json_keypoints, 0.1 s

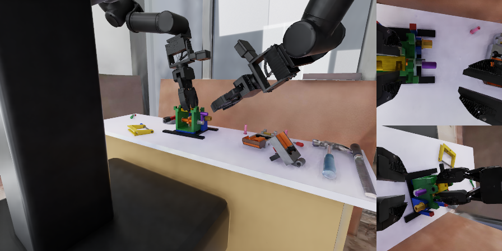R 262 -154 122, 16 80 -57, 98 -20 0, 24. L 287 -20 105, 1 -25 -97, -100 -7 1, 27. Camera -368 -459 231, 80 55 -25, 57 -82 0
{"right": {"points": [242.2, -250.9, 190.9, 239.9, -150.1, 122.2, 283.1, -158.7, 122.2]}, "left": {"points": [285.6, 10.5, 220.7, 263.5, -21.2, 104.7, 310.1, -18.1, 104.4]}}

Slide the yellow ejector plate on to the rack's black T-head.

{"right": {"points": [242.2, -250.8, 190.7, 239.4, -149.9, 122.0, 283.5, -158.7, 122.0]}, "left": {"points": [283.6, 9.1, 216.8, 274.8, -21.8, 100.8, 294.7, -20.6, 100.6]}}
